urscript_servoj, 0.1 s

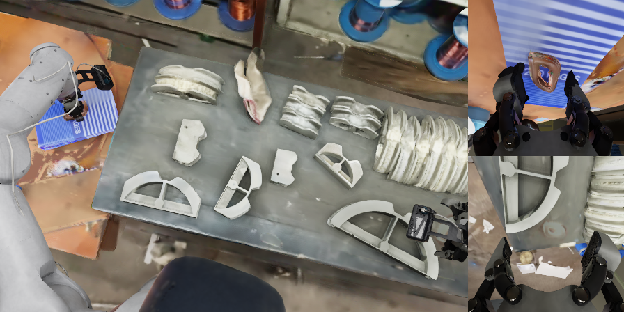R joints 71 -64 -99 -89 -42 -51 -23, 433 -399 259, 9 13 -99, 99 7 10, 107. L joints 162 42 -118 -53 -4 -42 -43, 423 561 57, -8 11 -99, -65 -76 -4, 55. Camera 200 -4 1213, 22 9 -97, 37 -93 0
servoj([1.2409, -1.1113, -1.7311, -1.5513, -0.7411, -0.8926, -0.4067]) # right
rq_move(28) # right
servoj([2.8351, 0.7292, -2.0676, -0.9178, -0.0633, -0.7246, -0.7543]) # left
rq_move(139) # left

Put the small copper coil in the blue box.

rq_move(25) # right
servoj([2.6862, 0.6804, -2.0522, -1.0056, -0.0835, -0.7388, -0.8609]) # left
